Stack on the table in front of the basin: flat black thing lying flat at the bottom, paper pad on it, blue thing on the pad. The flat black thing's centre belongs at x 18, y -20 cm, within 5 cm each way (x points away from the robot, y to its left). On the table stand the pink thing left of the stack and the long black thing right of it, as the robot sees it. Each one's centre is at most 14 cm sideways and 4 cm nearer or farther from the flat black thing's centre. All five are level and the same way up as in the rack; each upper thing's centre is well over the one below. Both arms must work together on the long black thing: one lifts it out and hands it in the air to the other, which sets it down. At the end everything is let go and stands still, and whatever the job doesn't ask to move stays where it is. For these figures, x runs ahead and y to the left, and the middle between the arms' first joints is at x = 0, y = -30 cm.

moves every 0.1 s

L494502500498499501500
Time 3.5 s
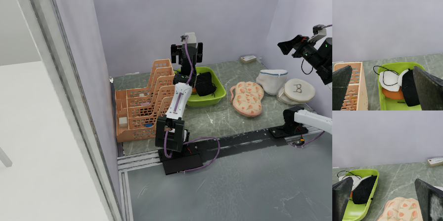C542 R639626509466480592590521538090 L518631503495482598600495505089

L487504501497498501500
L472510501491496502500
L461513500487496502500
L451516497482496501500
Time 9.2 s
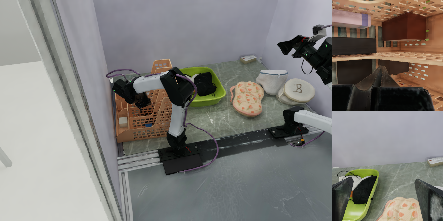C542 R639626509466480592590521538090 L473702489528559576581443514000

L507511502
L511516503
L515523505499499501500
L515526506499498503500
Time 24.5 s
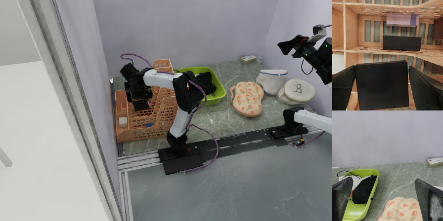C542 R639626509466480592590521538090 L459694486485577562597500523076

L502437461494492513490
L513435455492493514490
L521438452490494513490
L531446449490494512490
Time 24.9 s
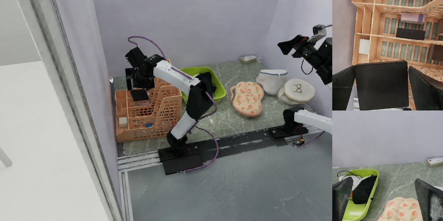C542 R639626509466480592590521538090 L461669477468573560594516531076

L537451448490495511490
L547460447492496509490
L552463447495497508490
L559475450499500502490
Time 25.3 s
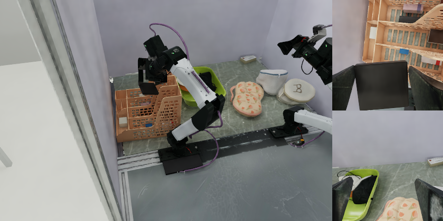C542 R639626509466480592590521538090 L476651464458568560591529530076

L564484451502502497490
L564499459503506488490
L564509466504510481490
L557518474501511474490
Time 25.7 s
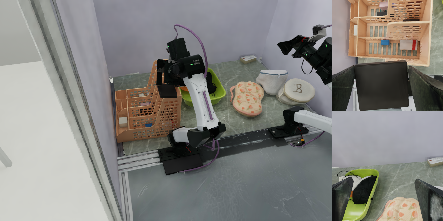C542 R639626509466480592590521538090 L497646452470564571595521521076

L556522482498514470490
L557523488495519468490
L555524490492519467490
L552530495486515470490
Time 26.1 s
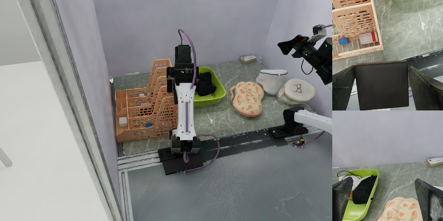C542 R639626509466480592590521538090 L516651448510568573600493494076

L549534500481510473490
L550541516480507482490
L557544529482510487490
L558547544488506495490
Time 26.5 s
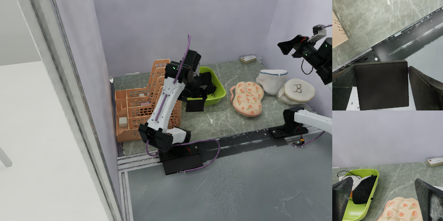C542 R639626509466480592590521538090 L531664448535578552594473478076

L551549558494495501490
L549551562501496504490
L547552561506498505490
L542554562510498506490
